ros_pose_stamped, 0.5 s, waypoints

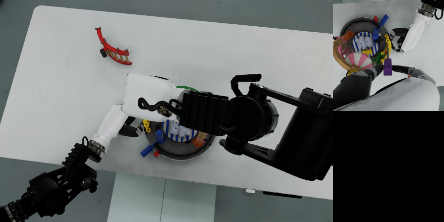R 341 66 248, 6 9 -99, 11 99 10, 12, tips -25 138 199, -32 170 214, -39 127 163, -60 130 156, -82 134 150. L 379 90 23, 18 -88 -44, 97 9 22, 0, tips 29 123 188, 30 160 196, 37 127 148, 58 132 142, 80 136 135. Camera 184 -1 773, 29 4 -96, 9 -100 -1
right_pose: {position: {x: 0.3413, y: 0.0659, z: 0.2481}, orientation: {x: 0.055, y: 0.997, z: 0.046, w: 0.026}}
right_gripper: {position: 0.0122}
right_thumb: {thumb_x: -0.0251, thumb_y: 0.1380, thumb_z: 0.1992}
right_index: {index_x: -0.0325, index_y: 0.1697, index_z: 0.2137}
right_middle: {middle_x: -0.0390, middle_y: 0.1274, middle_z: 0.1632}
right_ring: {ring_x: -0.0603, ring_y: 0.1303, ring_z: 0.1561}
right_little: {little_x: -0.0816, little_y: 0.1338, little_z: 0.1504}
left_pose: {position: {x: 0.3793, y: 0.0896, z: 0.0226}, orientation: {x: 0.612, y: 0.587, z: -0.282, w: 0.448}}
left_gripper: {position: 0.0000}
left_thumb: {thumb_x: 0.0287, thumb_y: 0.1233, thumb_z: 0.1880}
left_index: {index_x: 0.0301, index_y: 0.1604, index_z: 0.1964}
left_middle: {middle_x: 0.0369, middle_y: 0.1270, middle_z: 0.1482}
left_ring: {ring_x: 0.0584, ring_y: 0.1320, ring_z: 0.1415}
left_little: {little_x: 0.0796, little_y: 0.1360, little_z: 0.1349}

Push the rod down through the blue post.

right_pose: {position: {x: 0.3413, y: 0.0659, z: 0.2481}, orientation: {x: 0.055, y: 0.997, z: 0.046, w: 0.027}}
right_gripper: {position: 0.0000}
right_thumb: {thumb_x: -0.0251, thumb_y: 0.1378, thumb_z: 0.1993}
right_index: {index_x: -0.0325, index_y: 0.1699, index_z: 0.2137}
right_middle: {middle_x: -0.0389, middle_y: 0.1274, middle_z: 0.1630}
right_little: {little_x: -0.0816, little_y: 0.1338, little_z: 0.1503}
left_pose: {position: {x: 0.3724, y: 0.0810, z: 0.0220}, orientation: {x: 0.612, y: 0.587, z: -0.283, w: 0.448}}
left_thumb: {thumb_x: 0.0286, thumb_y: 0.1227, thumb_z: 0.1881}
left_index: {index_x: 0.0301, index_y: 0.1611, index_z: 0.1967}
left_middle: {middle_x: 0.0369, middle_y: 0.1270, middle_z: 0.1481}
